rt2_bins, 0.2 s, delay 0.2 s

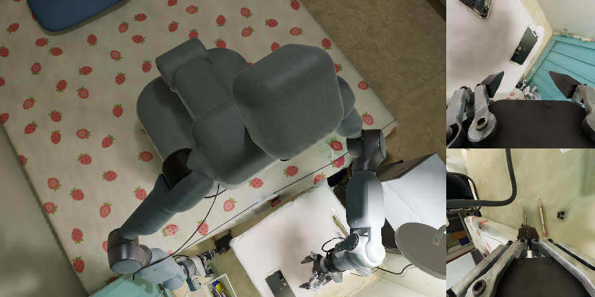R 256 -291 82, 8 66 -75, -9 -74 -66, 2. L 472 -62 382, 7 -61 -79, 51 -66 55, 92. Camera 124 -184 1516, -19 12 -98, 54 84 0

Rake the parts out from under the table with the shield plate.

0 130 127 135 129 129 135 255 128 128 128 128 128 128 23
